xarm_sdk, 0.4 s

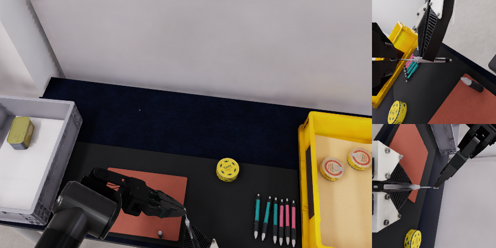R 421 14 89, 85 47 -24, 49 -87 0, 10. L 454 44 151, 7 -83 -55, 82 37 -44, 4. Camera 167 -16 1001, 54 9 -83, 16 -99 0
right.set_servo_cartesian([421.3, 13.9, 88.5, 179.3, -76.2, 30.0])
right.set_gripper_position(100)
left.set_servo_cartesian([454.2, 44.5, 150.6, -141.6, 45.0, 143.3])
left.set_gripper_position(39)

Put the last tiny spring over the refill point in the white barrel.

right.set_servo_cartesian([421.4, 14.0, 88.7, 178.8, -76.2, 30.5])
right.set_gripper_position(0)
left.set_servo_cartesian([450.7, 42.9, 144.4, -141.5, 44.9, 143.3])
left.set_gripper_position(10)
